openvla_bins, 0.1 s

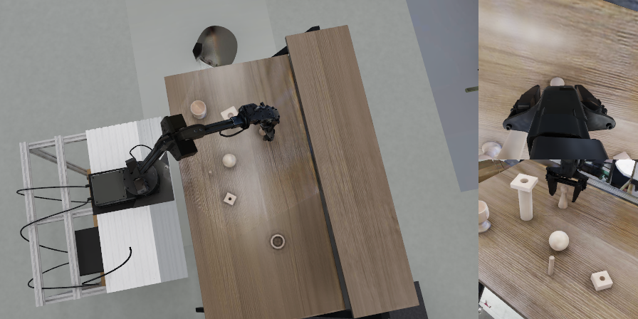R 73 -93 1318, 0 19 98, 43 89 -17, 51. Camera 1323, -1 -18 -98

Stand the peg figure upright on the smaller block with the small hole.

128 128 128 128 128 128 255
